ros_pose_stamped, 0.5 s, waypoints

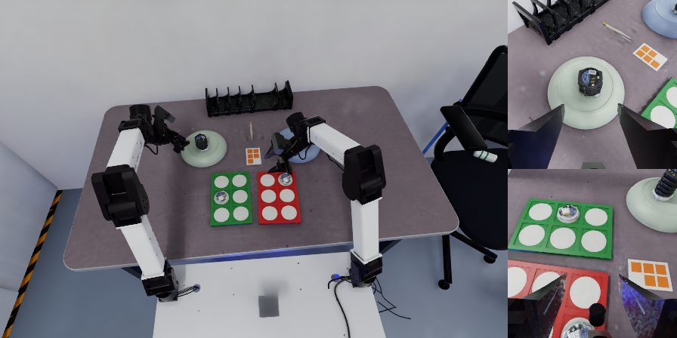R 389 -43 103, -7 70 -71, 100 9 0, 60. L 491 268 156, 49 -48 -73, -69 -72 1, 61. Camera -169 34 919, 55 -2 -83, -6 -100 -1
right_pose: {position: {x: 0.3895, y: -0.0435, z: 0.1034}, orientation: {x: -0.623, y: -0.683, z: -0.255, w: 0.283}}
right_gripper: {position: 0.0600}
left_pose: {position: {x: 0.4912, y: 0.2680, z: 0.1560}, orientation: {x: 0.864, y: -0.345, z: 0.338, w: 0.141}}
left_gripper: {position: 0.0607}

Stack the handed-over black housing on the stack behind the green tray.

right_gripper: {position: 0.0613}
left_pose: {position: {x: 0.4905, y: 0.2675, z: 0.1597}, orientation: {x: 0.862, y: -0.348, z: 0.342, w: 0.140}}
left_gripper: {position: 0.0615}
